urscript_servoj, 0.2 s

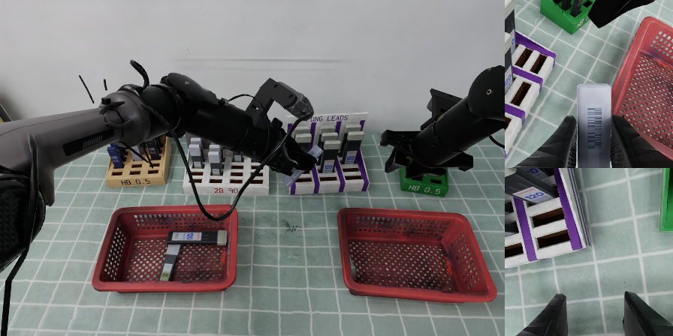R joints 3 104 -73 14 41 8, 425 -229 115, 35 19 -92, -17 -95 -26, 31. L joints -23 118 -89 -67 50 77, 395 -50 171, 13 -80 -59, -91 -34 25, 17. Camera 18 26 553, 68 1 -73, 0 -100 -2
servoj([0.0586, 1.8209, -1.2788, 0.2420, 0.7236, 0.1388]) # right
rq_move(177) # right
servoj([-0.4049, 2.0631, -1.5489, -1.1611, 0.8747, 1.3487]) # left
rq_move(211) # left

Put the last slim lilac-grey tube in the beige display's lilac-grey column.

servoj([0.0456, 1.7706, -1.2645, 0.7358, 0.8557, -0.2247]) # right
rq_move(162) # right
servoj([-0.4045, 2.0710, -1.5495, -1.1743, 0.8696, 1.3635]) # left
rq_move(255) # left
